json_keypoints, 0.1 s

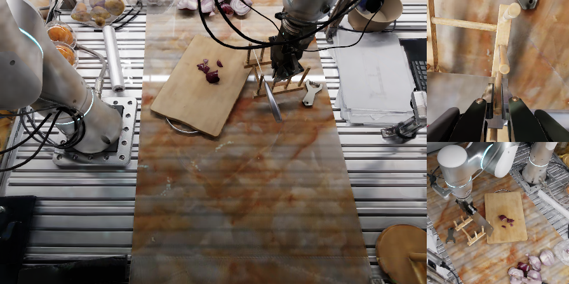R 528 111 125, 0 0 -100, 33 -94 0, 10. Camera 360 -315 723, -1 36 -93, 100 1 -1
{"arm": {"points": [528.6, 110.7, 244.5, 523.4, 124.6, 124.5, 533.3, 96.6, 124.5]}}

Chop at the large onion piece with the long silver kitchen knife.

{"arm": {"points": [543.0, 170.5, 245.0, 540.8, 180.0, 124.9, 546.3, 160.7, 125.0]}}
